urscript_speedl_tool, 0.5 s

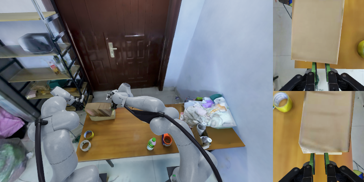R -263 939 681, -49 87 -10, -11 5 99, 23. L -557 941 676, 45 89 4, 12 -1 -99, 21. Camera 1118, -1 71 70, 100 1 0

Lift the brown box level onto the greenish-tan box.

speedl(in_tool([-0.028, 0.000, 0.031, 0.00, -0.01, 0.01]), a=5) # right
rq_move(187) # right
speedl(in_tool([-0.027, 0.000, 0.032, 0.00, 0.00, 0.00]), a=5) # left
rq_move(194) # left
